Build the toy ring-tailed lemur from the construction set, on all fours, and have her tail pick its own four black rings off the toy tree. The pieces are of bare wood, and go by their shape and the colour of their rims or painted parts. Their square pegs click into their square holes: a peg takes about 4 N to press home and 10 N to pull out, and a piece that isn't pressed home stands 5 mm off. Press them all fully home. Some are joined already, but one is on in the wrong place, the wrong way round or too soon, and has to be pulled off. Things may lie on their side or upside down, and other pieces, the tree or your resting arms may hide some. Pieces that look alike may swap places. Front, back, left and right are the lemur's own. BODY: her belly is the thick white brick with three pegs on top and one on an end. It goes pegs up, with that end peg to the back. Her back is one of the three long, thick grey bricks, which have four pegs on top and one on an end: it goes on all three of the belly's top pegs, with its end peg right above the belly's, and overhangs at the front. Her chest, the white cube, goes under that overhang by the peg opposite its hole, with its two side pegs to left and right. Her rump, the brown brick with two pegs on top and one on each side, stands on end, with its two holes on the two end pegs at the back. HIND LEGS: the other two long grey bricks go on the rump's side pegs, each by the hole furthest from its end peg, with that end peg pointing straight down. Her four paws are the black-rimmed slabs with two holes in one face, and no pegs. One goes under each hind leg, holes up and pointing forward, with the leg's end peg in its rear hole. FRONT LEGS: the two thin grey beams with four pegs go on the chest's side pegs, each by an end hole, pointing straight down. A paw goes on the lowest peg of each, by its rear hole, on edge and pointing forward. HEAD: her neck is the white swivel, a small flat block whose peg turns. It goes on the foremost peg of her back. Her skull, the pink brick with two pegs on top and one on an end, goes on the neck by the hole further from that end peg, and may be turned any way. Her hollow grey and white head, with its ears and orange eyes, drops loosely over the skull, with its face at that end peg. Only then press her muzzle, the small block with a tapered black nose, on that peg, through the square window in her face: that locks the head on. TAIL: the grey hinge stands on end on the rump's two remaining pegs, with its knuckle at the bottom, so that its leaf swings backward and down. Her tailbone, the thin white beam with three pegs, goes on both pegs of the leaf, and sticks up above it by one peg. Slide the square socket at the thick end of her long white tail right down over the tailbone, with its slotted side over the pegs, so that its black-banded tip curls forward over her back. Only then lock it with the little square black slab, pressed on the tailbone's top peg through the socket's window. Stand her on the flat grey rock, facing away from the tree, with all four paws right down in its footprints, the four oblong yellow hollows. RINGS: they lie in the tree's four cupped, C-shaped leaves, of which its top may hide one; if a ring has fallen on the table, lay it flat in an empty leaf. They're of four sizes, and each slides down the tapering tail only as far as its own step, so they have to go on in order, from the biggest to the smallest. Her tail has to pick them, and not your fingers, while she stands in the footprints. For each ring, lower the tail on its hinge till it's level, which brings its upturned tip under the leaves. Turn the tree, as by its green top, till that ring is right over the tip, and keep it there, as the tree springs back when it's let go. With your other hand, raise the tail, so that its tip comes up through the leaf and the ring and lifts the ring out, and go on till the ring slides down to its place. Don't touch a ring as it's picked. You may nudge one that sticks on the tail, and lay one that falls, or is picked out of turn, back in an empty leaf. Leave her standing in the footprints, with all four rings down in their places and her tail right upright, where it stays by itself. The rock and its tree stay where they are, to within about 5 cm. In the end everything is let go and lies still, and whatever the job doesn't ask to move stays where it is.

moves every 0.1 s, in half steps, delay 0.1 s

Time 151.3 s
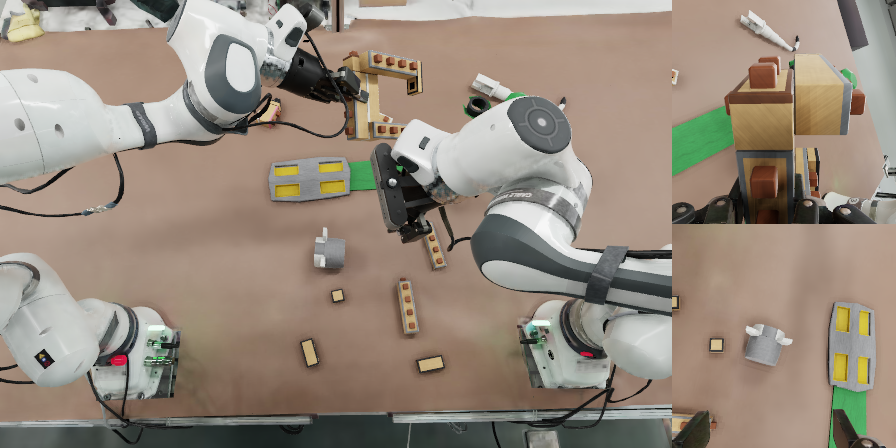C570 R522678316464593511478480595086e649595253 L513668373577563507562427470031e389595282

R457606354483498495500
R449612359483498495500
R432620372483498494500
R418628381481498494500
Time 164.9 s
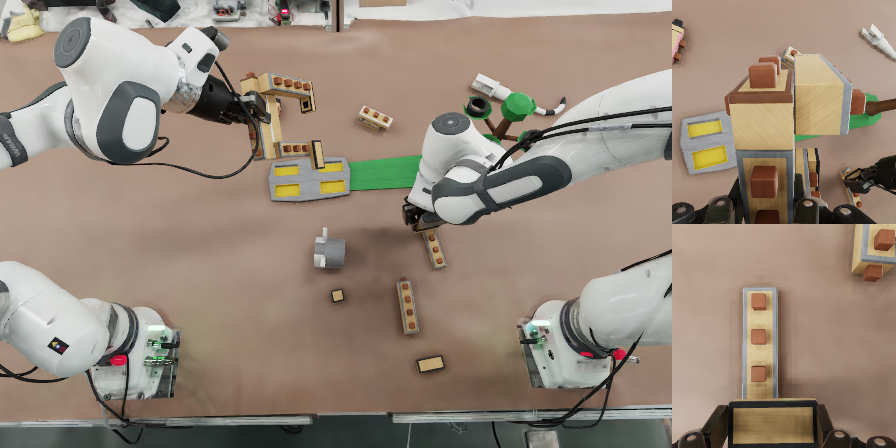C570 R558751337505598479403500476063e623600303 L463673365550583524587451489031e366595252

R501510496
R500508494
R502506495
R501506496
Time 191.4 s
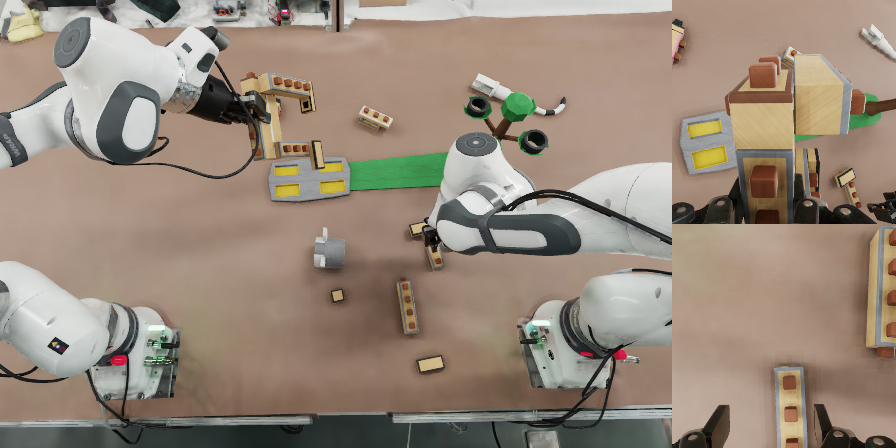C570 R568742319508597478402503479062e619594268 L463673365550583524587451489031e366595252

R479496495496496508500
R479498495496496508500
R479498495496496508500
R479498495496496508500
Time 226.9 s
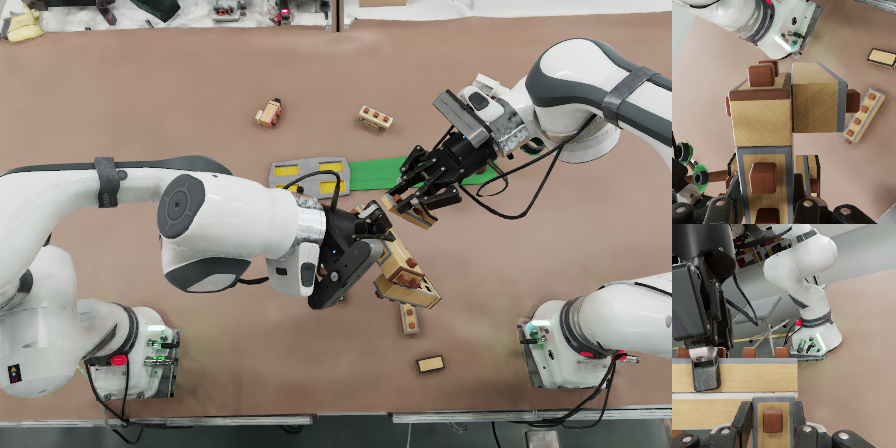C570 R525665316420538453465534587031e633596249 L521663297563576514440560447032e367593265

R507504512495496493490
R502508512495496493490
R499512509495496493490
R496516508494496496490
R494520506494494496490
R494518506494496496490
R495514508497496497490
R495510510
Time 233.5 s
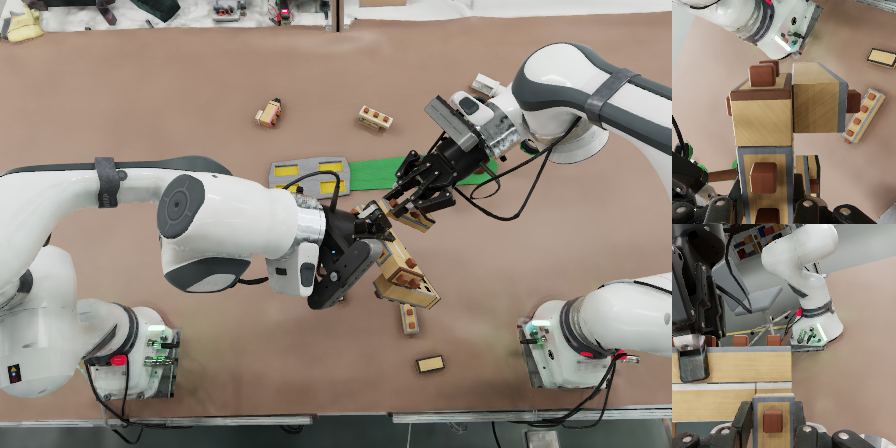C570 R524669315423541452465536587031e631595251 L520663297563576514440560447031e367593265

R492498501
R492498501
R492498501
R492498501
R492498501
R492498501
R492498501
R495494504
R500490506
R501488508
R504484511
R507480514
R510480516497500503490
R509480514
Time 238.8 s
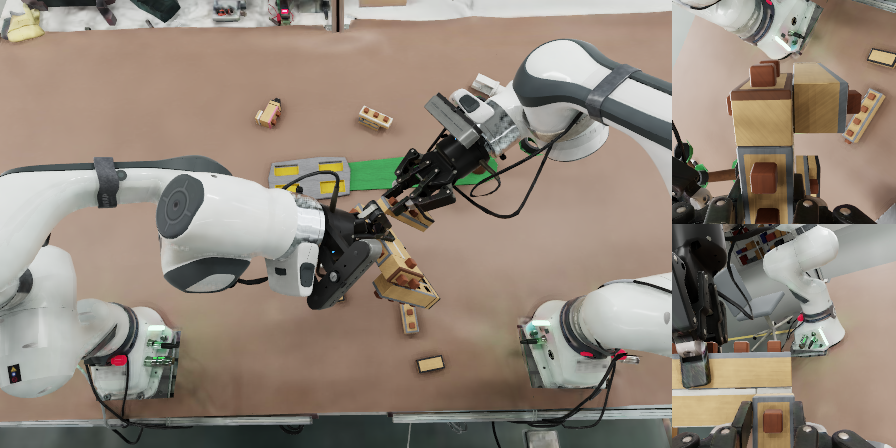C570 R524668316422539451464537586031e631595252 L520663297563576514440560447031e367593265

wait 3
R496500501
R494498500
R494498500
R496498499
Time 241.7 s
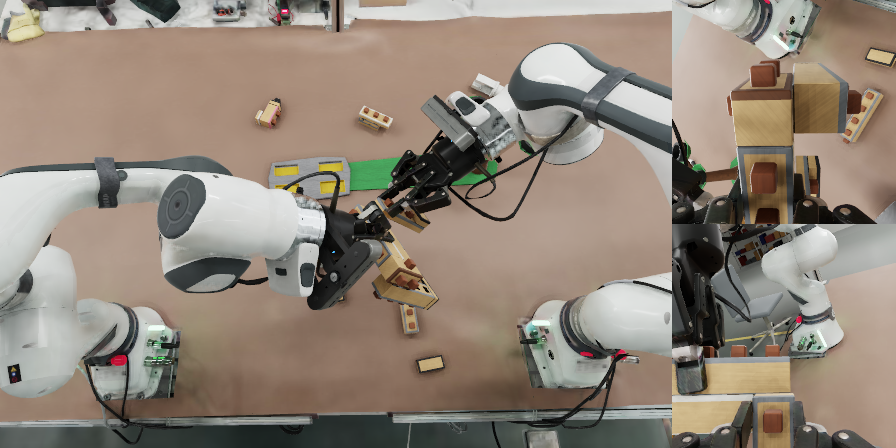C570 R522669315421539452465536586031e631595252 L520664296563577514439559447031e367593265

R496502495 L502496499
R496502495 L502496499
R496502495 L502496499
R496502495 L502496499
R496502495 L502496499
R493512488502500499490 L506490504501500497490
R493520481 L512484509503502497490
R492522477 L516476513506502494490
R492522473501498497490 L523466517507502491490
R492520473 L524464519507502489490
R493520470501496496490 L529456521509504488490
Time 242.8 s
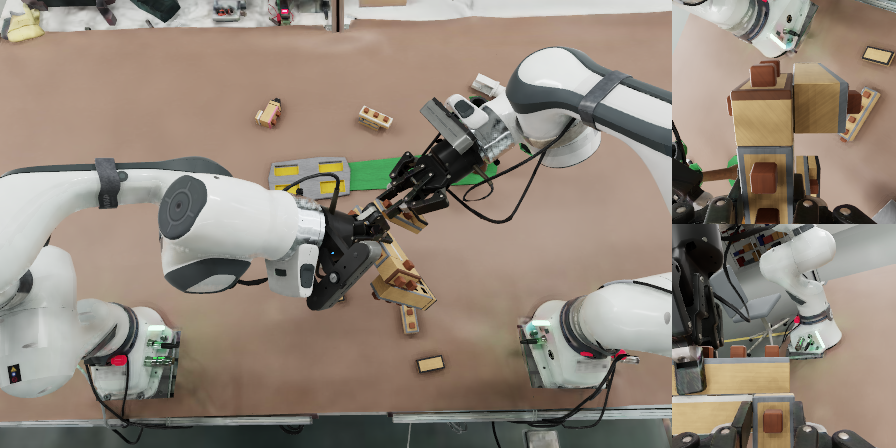C570 R521670315421539453465535587031e631595252 L520665296562577513439559447031e367593265

R492522467501494496490 L532450524510504486490
R491524465501494496490 L536446527512504485490
R491526463501494496490 L538442529513504483490
R489528459501492496490 L541438532515504482490
R489528457500492494490 L545432535514504480490
R489528457500492494490 L545432537514504480490
R489528457498492494490 L545432537514504480490
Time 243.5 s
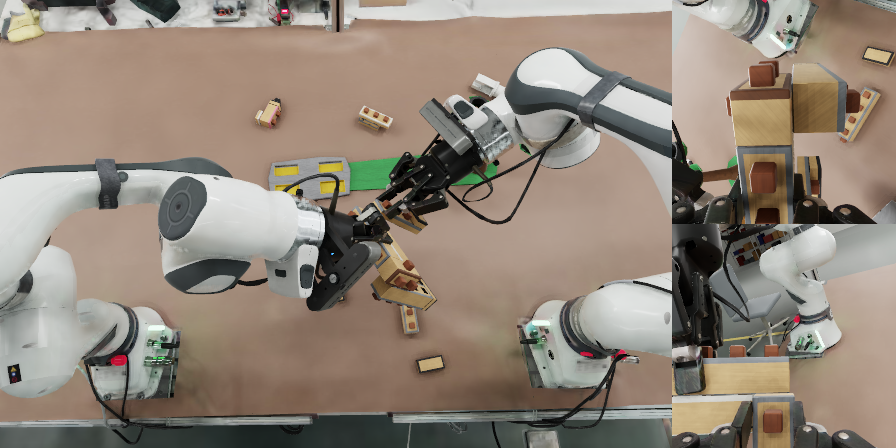C570 R521670315421539453465535587031e631595252 L520665296563577513439559447031e367593265

R489528457498492494490 L545432537515504482490
R489528457498492494490 L545432537515504482490
R489528457498492494490 L545432537515504482490
R489528457498492494490 L545432537515504482490
R489528457498492494490 L545432537515504482490
R489528457498492494490 L545432537515504482490
R489528457498492494490 L545432537515504482490
R489528457498492494490 L545432537515504482490
R489528457498492494490 L545432537515504482490
R489528457498492494490 L545432537515504482490
R489528457498492494490 L545432537515504482490
R488530455498492494490 L549428540516506479490
R489532451498492494490 L551422541518506479490
R488534449498490494490 L554418544519506476490
R487536447497490492490 L558414547519506476490
R487536447497490492490 L556416548519506476490
R487536447497490492490 L556416548519506476490
R487536447497490492490 L556416548519506476490
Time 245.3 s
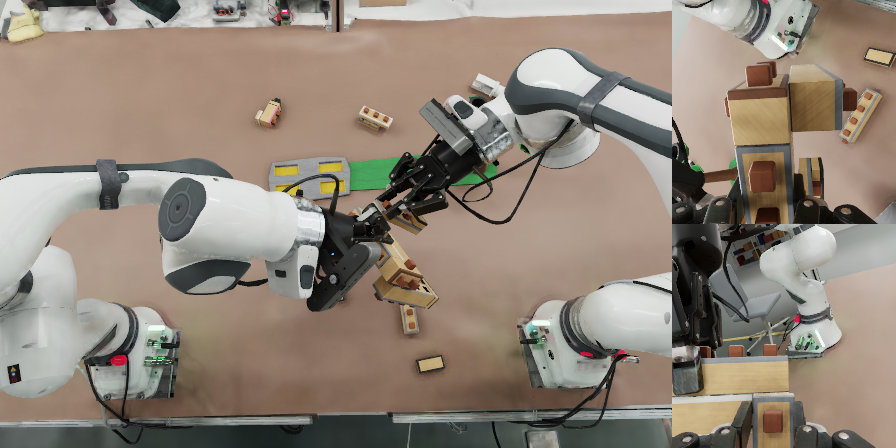C570 R521670315421539453465535587031e631595252 L520665296563576513439559447032e367593265

R487536447497490492490 L554416548520506478490
R487536447497490492490 L553416547520506478490
R487536447497490492490 L553416547520506478490
R487536447497490492490 L554416548520506478490
R487536447497490492490 L554416548520506478490
R487536447497490492490 L554416548520506478490
R487536447497490492490 L552416549520506478490
R487536447497490492490 L552416549520506478490
R487536447497490492490 L552416549520506478490
R489530457498492494490 L544430539515504482490
R492524467499494496490 L535446532512504485490
R494518477499496496490 L525460523509502490490
R497512486 L516474515506502494490
R497512486501496497490 L516474515506502494490
R497508492501498497490 L510486509503502497490
R500506500 L503494503502500499490
R501504502500500500490 L500500500500500500490
R506498506
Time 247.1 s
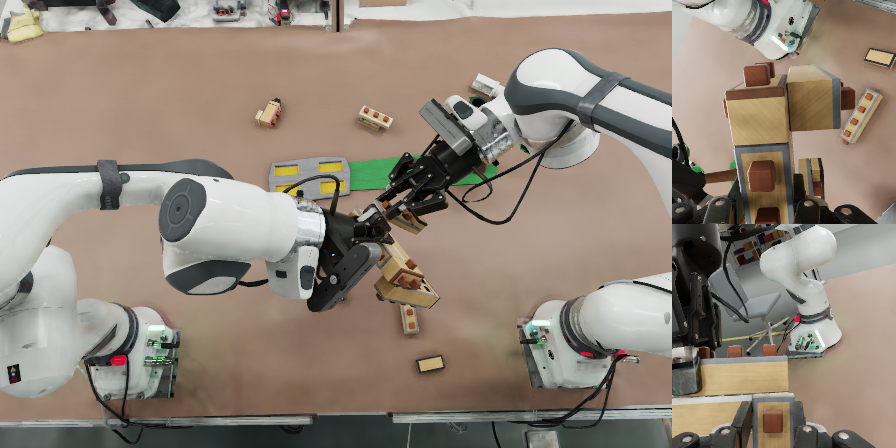C570 R521670315421539453465534587031e631595252 L520665296563576513439560448032e367593265

R510496509
R510494511
R516492513
R518488515
R521486516
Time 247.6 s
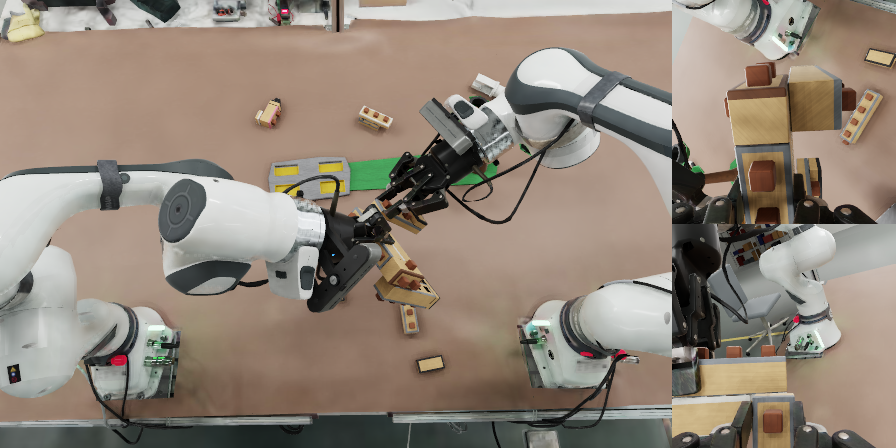C570 R521670316421539453465534587031e631595252 L520665296563576513439560448032e367593265

R521486516
R523484515
R522486513 L498504501
R521486511 L496506501
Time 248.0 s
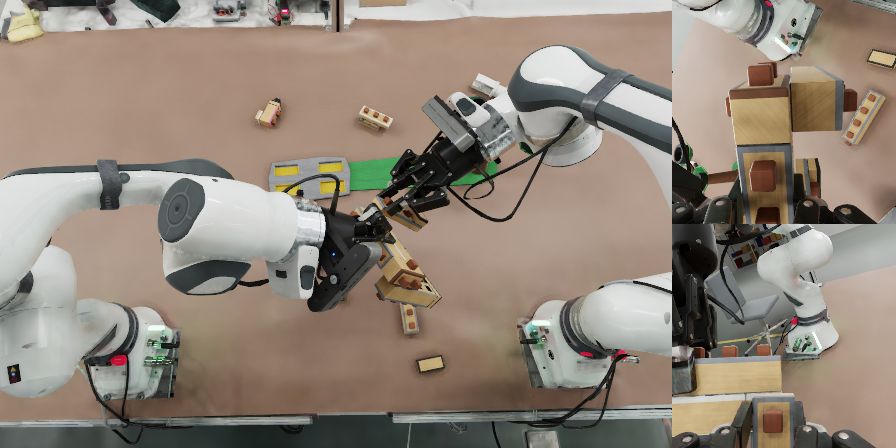C570 R522669317420538454466534588031e631595252 L521664296564576514440560448032e367593265

R521488510 L496506501
R520488508 L496506501
R520488508 L496506501
R520488508 L496506501
R520488508 L496506501
R520488508 L496506501
R518490508 L496506501
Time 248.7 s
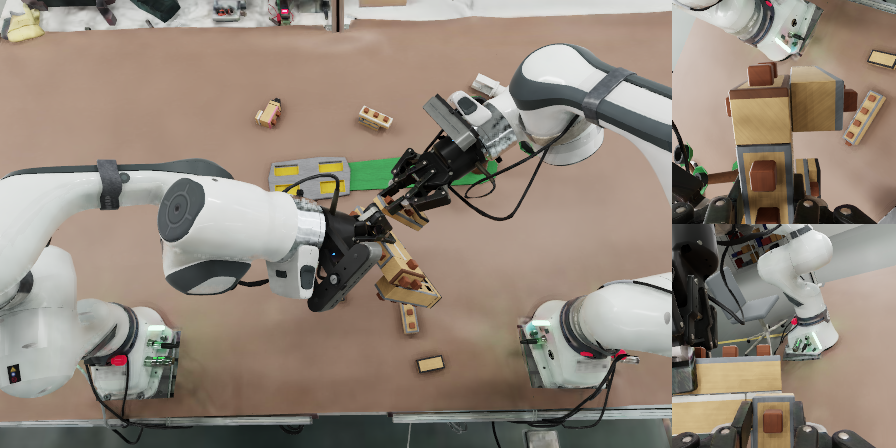C570 R522669317420538453465534587031e631595253 L521664296564576513440560448032e367593265

R514492508 L496506501
R508496504 L498504501
hold
hold
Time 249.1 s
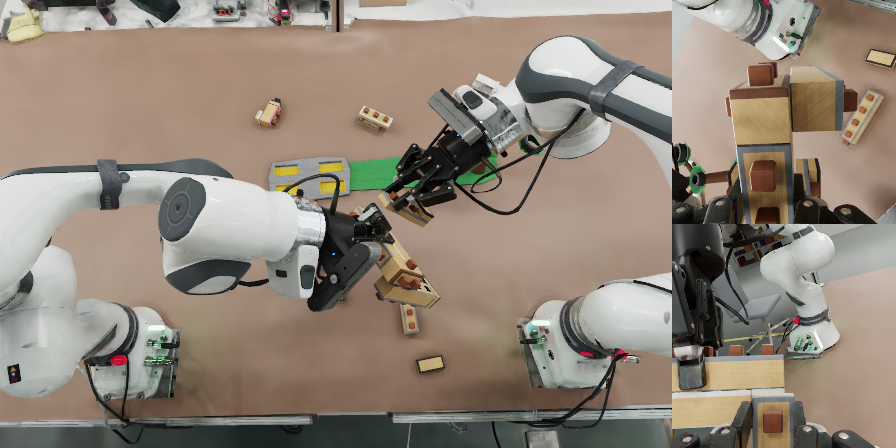C570 R524667318421538453465534587031e632595253 L520665296563576513439560447032e367593265

hold
R499504492501496497490
R498506488501492497490
R495504487501492497490
R493504492
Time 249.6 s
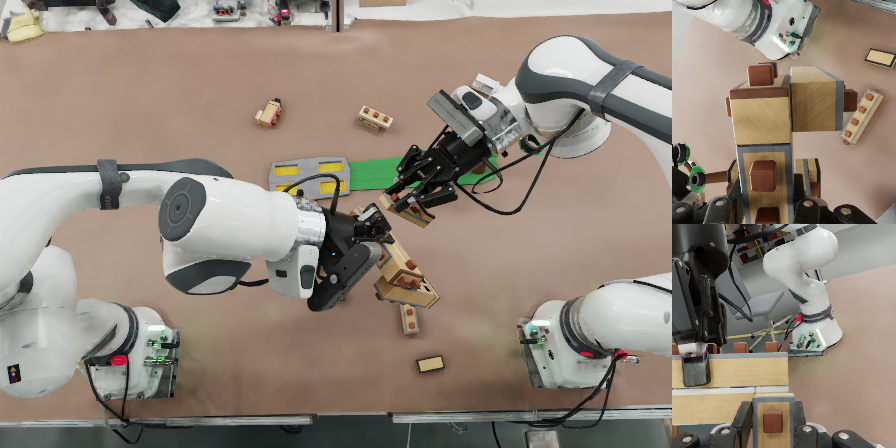C570 R525668317422539451463534587031e631595253 L520665296563576513439560447032e367593265

R492504496
R493506498
R493506498
R493506498
R493506498
R493504498
R495504498
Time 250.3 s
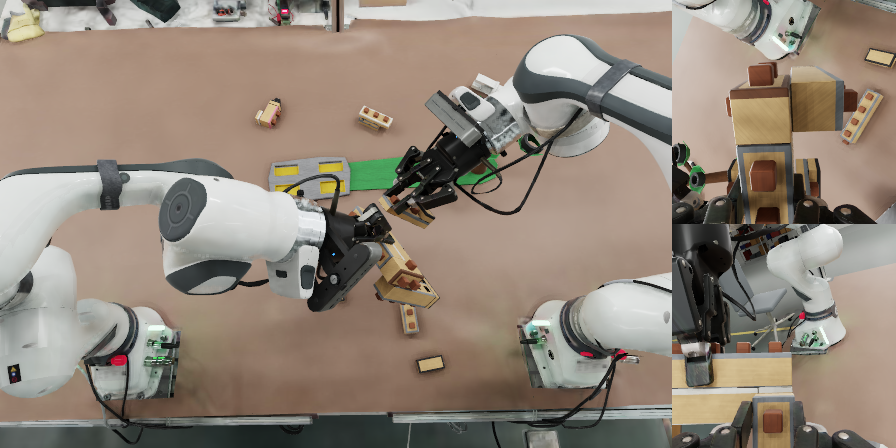C570 R524668316423540450462534586031e631595253 L520665296563576513439560448032e367593265

R496502501
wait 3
R496506499
R492510496
R492508496
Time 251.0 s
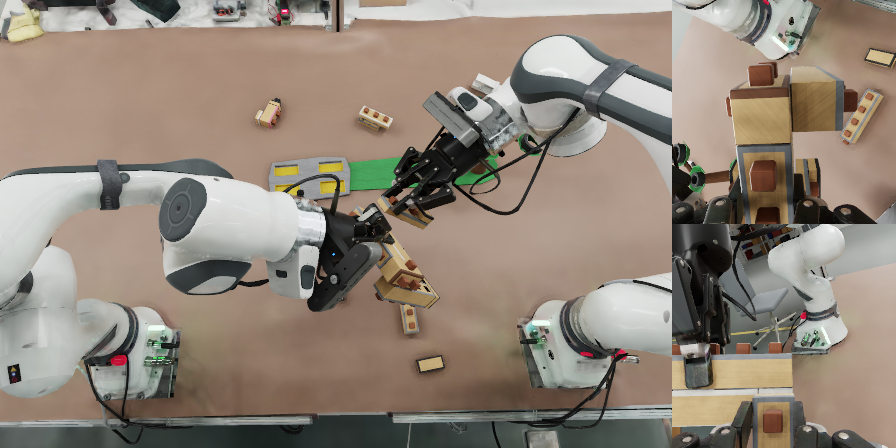C570 R524668316423540449461534586031e631594254 L520665296563576513439560448032e367593265

R494506500
R494504502
R495502504
R495502504
R495502504
R495502504
R495502504
R497502503
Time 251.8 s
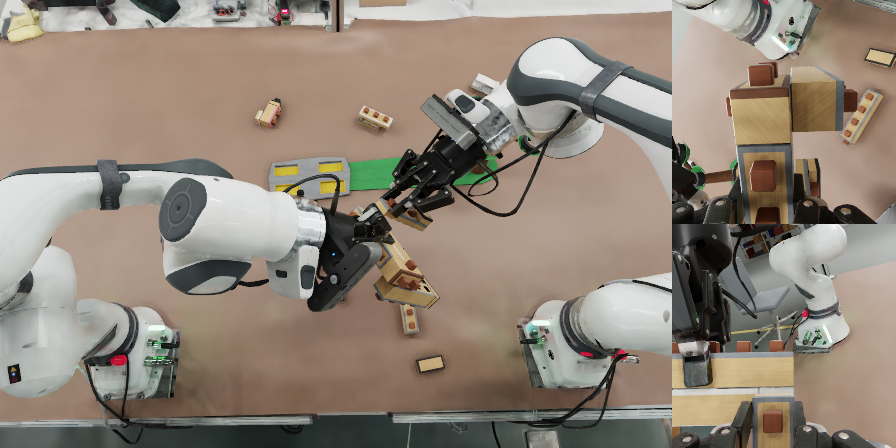C570 R523669315424540449461535585031e631594254 L520665296563576513439560448032e367593265

hold
hold
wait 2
R496502499501502504490
R493504498
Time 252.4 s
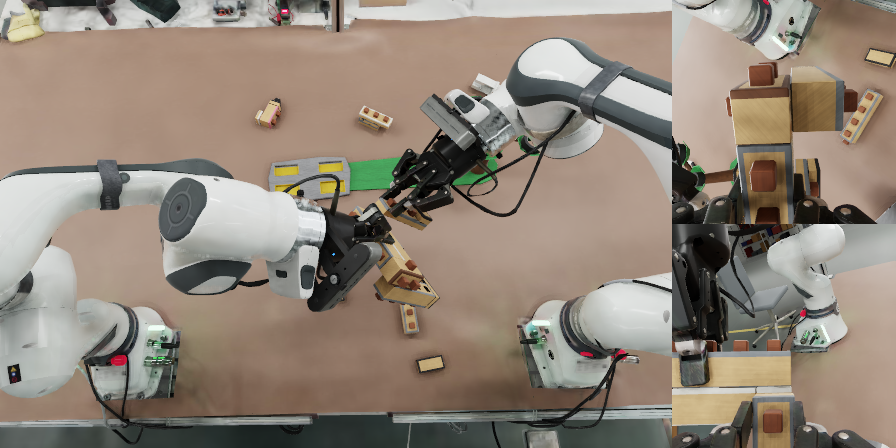C570 R523669316424540450461534586031e631594254 L520665296563576513439560448032e367593265

R495504498
R496504495
R499502496
R499502496
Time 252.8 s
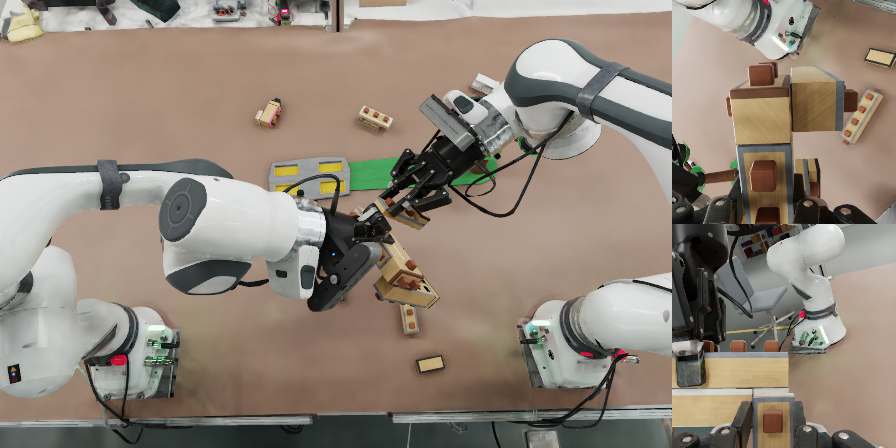C570 R523669316423540450461533586031e631594254 L520665296563576513439560448032e367593265

hold
R501500496
R501500496
R501500496
R500500494
R499502492
R499502492
R501502491
R502502493
R502502493
R502502493
R502502493
R502502493
R502504495
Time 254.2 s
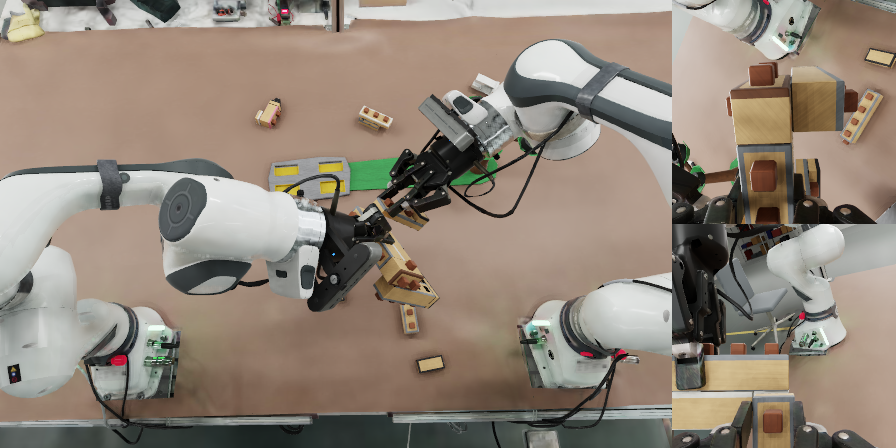C570 R522669316423540450461533586031e631594254 L520665296563576513439560448032e367593265

R502502495
R503500497
hold
hold
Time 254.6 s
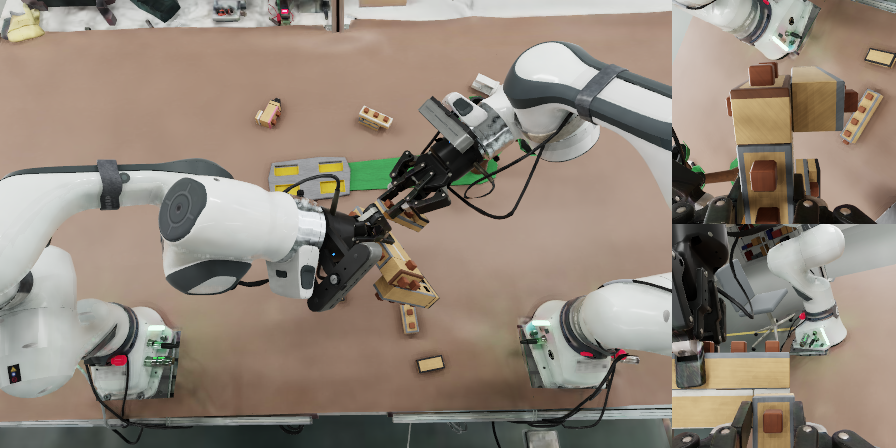C570 R522670315423539450461533586031e631594254 L520665296563576513439560448032e367593265

R503498497500502500490
R503498497
R505498496
R506498498
R506498498
R506498498
R506498498
R506498498
R506496498
R504496499
R503496497
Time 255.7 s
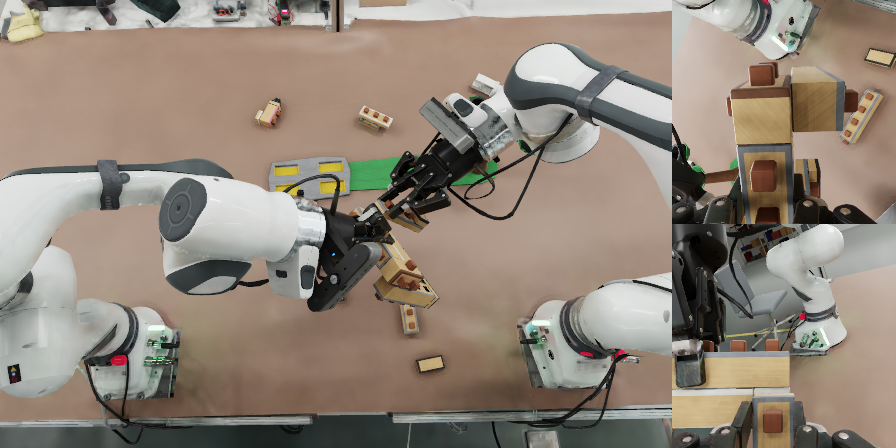C570 R522670315423539450462534586031e631594254 L520665296563576513439560448032e367593265

R503496497
R502496499
R502496499
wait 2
R501498497
R499498498
R499500496
R497502497
R496502495
R495502493
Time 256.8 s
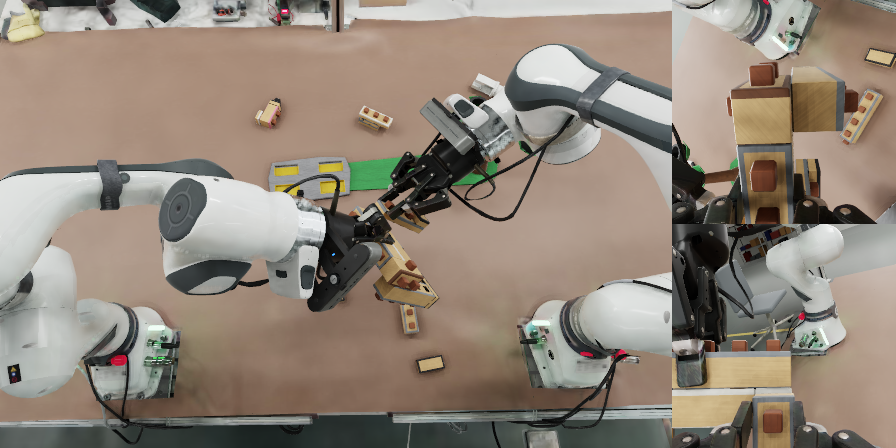C570 R522670315422539451462533586031e631595254 L520665296563576513439560448032e367593265

R495502493
R496502495
R498502494
R498502494
R498502494
R498502494
R498502494
R498502494
R495498493 L501498502
R495496491 L501500502
R495496491
R498498494
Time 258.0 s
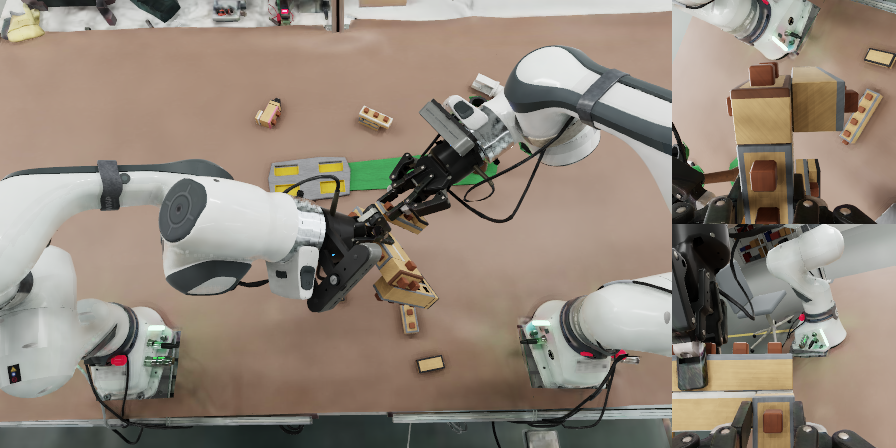C570 R522670314422539451462533586031e631595253 L520665296563576513439560448031e367593265

L499504503
L497504503
L497504503
L497504503
L497504503
L497504503
L497504503
L497504503
L497506503
L497506503
L497504503
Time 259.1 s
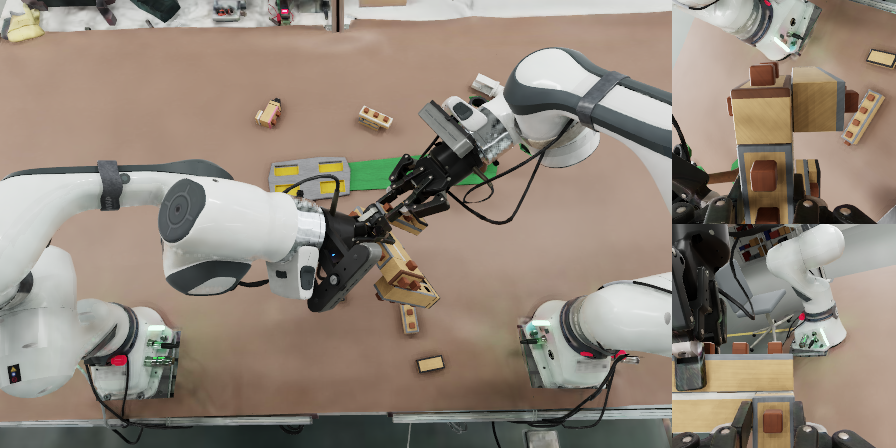C570 R522670314422539451462533586031e631595253 L521665296564576513440560448031e367593265

L497504503
L497504503
L497506503
L497504503
L497504503
L497504503
L497504503
L497504503
L497504503
L497504503
L497504503
L497504503
R495508491 L504496505502500499490
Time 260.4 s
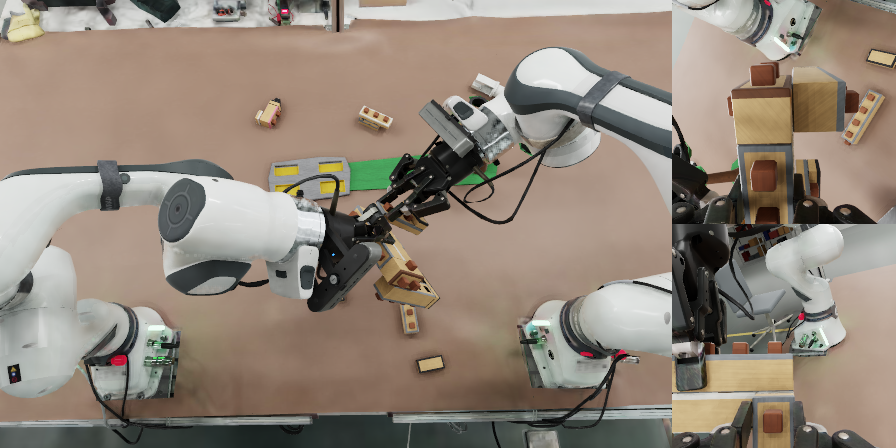C570 R522670314422539451462533586031e631595252 L521665296564576513440560448031e367593265

R490516484 L512486509503502497490
R489520481 L516478513506502494490
R487522477499496498490 L521470518507502491490
R488522479 L519470518507502491490
R489522476 L525464521509502488490
R489524474 L528460524509502488490
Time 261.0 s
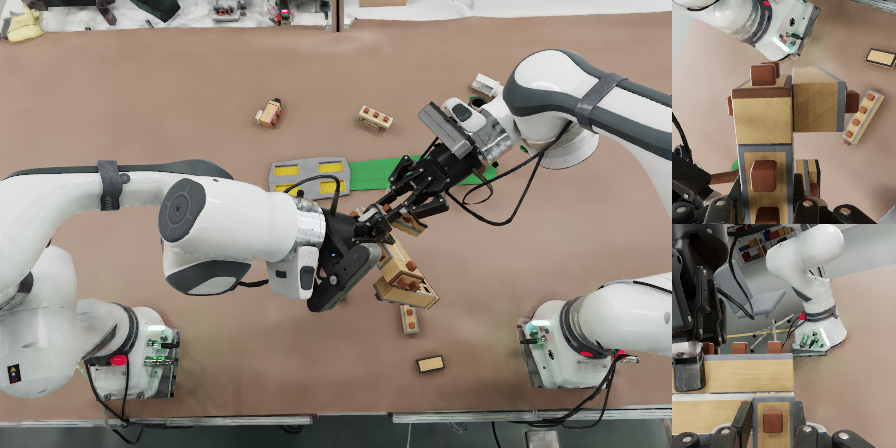C570 R521670313422539451462534586031e631595252 L521665296564576513439560448031e367593265

R489526474 L529458528510502486490
R488528473499494498490 L532454529510502486490
R486530469499494498490 L535448532512502485490
R485532465499492496490 L538444535513502483490
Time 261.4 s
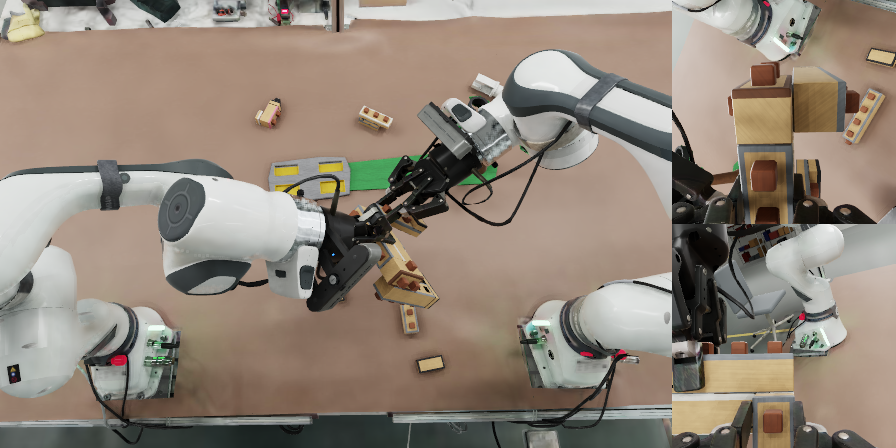C570 R521670313422539451462534586031e631595252 L521664296564576513439561449031e367593266

R485532465499492496490 L538444535513502483490
R485532465499492496490 L540444534513502483490
R485532465499492496490 L540444534513502483490
R484532463499492496490 L540444534513502483490
R484532463499492496490 L540444534513502483490
R484532463499492496490 L540444534513502483490
R484532463499492496490 L540444534513502483490
R484532463499492496490 L540444534513502483490
R484532463499492496490 L540444532513502483490
R484532463499492496490 L540444532511502483490
R484532463499492496490 L540444532511502483490
R484532463499492496490 L540444532511502483490
R484532463499492496490 L540444532511502483490
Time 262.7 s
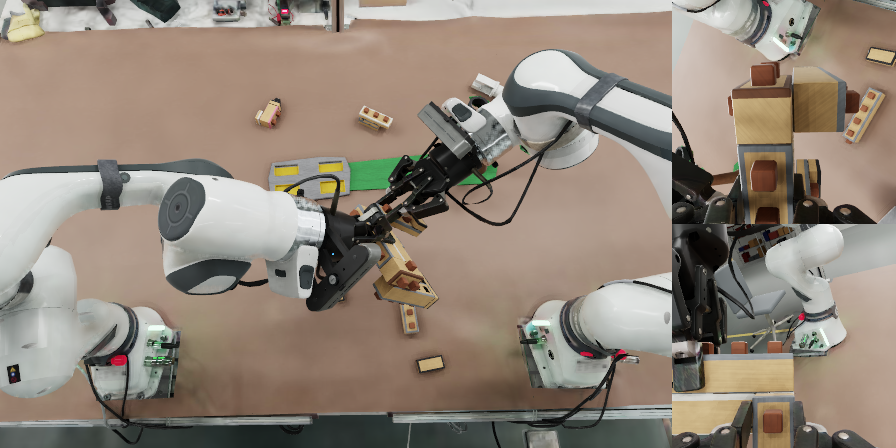C570 R521670314422539451463534586031e631595252 L521664296564576513439561450031e367593266

R487526471499494498490 L531454527510500486490
R489522476 L525464521507500489490
R491520480500496500490 L521472516505498490490
R492516484 L516478513504498492490
R492516484 L515478512502498493490
R493514488 L512482510502498495490
R497510491500498500490 L509488507501498496490
R499506496 L506492504499496496490
R500504500 L503496501497496499490
R503500503501500502490 L499502498
R503500503
R503500503
R503500503
R503500503
R503500503
R503500503
R503502503
R503502503
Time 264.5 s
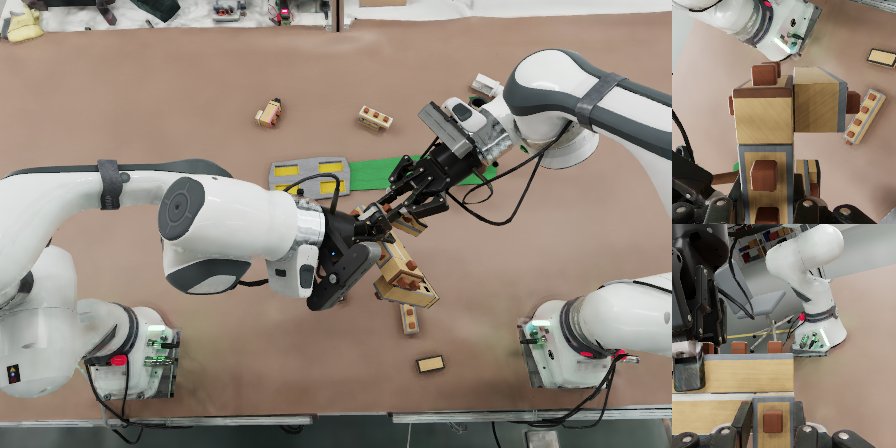C570 R521670314422539451463534586031e631595252 L521664296564575513439561448031e367593266

R501502502 L499504498
R501504502 L499504498
R501504502 L499504498
R501504502503500501528 L499504498
R501504502503500501528 L499504498
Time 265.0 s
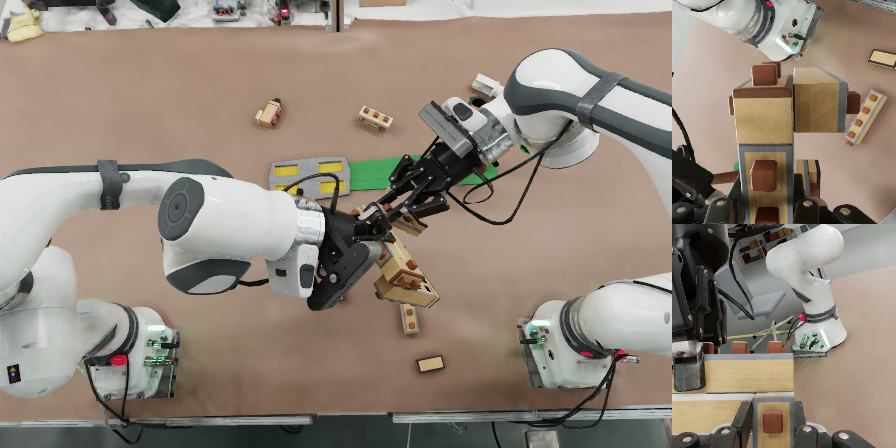C570 R522670314422539451462534586031e631595252 L521664296564575513440561448031e367593266

R501504502503500501528 L499504498
R501506504502500499519 L501502496
R500508506504502499507 L505492490
R499510504 L509488488
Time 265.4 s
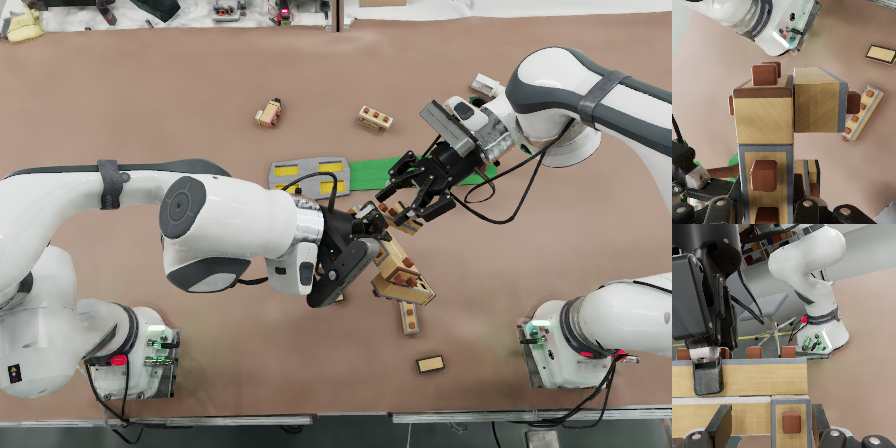C570 R522669313422538450462534586059e631595252 L520666298563576514440559446031e367593265

R499510503 L509486488
R499510503 L509486490
R499510503 L509486490
R499510503 L509486490
R499510503 L509486490
R497510503 L509486490
R498508505 L507486491
R498506505 L509486495
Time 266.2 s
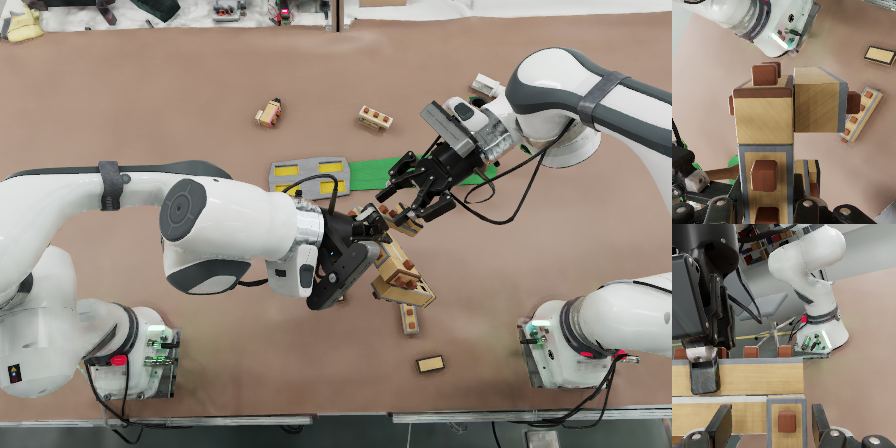C570 R522670313422538450462534586059e631595252 L520666297563576514440559447031e367593265

R498506505 L508486497
R498506505 L506488498
R499506504 L504490499
R499504503 L504490499
